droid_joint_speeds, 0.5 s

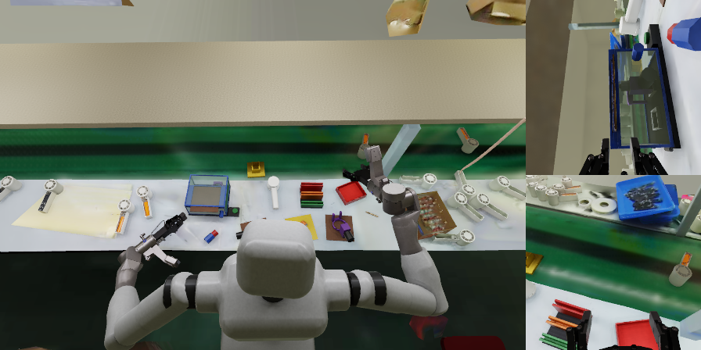R joints -6 58 21 -123 65 61 -3, 473 -338 263, 79 21 -57, 27 -96 1, 70. L joints 25 46 -9 -73 85 -52 55, 356 355 90, 70 -71 0, 0 0 -100, 25. Camera -139 25 1234, 52 -1 -85, -1 -100 0

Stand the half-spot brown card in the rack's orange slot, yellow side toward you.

[0.00, 0.00, 0.00, 0.00, 0.00, 0.00, 0.00, 0.00, -0.03, -0.05, 0.00, -0.10, -0.09, 0.01, -0.19, 0.65]
